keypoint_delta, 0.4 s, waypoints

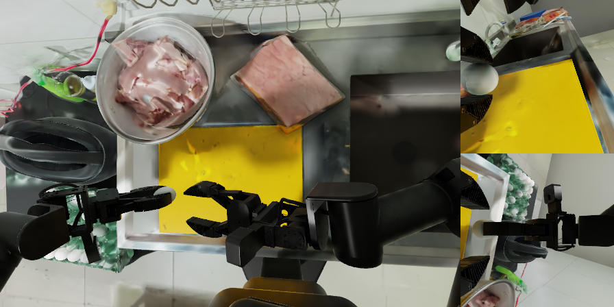R -193 638 -118, -93 35 6, -2 -23 97, 60. L -285 718 -107, 85 51 13, -53 83 20, 41. Camera 1081, -16 99 0, 99 16 0

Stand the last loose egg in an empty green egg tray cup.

R526482502500503499501498507 L500500500503495499497505501
